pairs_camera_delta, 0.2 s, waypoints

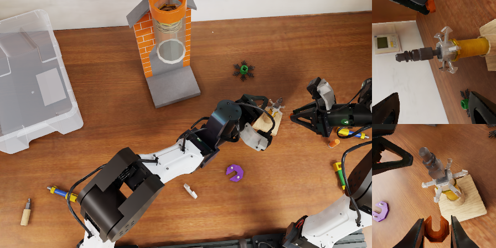R 299 -23 831, -74 0 67, 55 -58 60, 22. L 195 -46 829, 74 -42 53, -26 55 80, 60. Camera 893, 0 -37 -93

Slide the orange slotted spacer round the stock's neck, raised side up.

R: position x=+0 y=-22 z=-13 rotation rx=+14.2 ry=-2.1 rz=-6.7 grip=-11 | L: position x=+4 y=-10 z=+0 rotation rx=+0.5 ry=-0.3 rz=-1.5 grip=-1
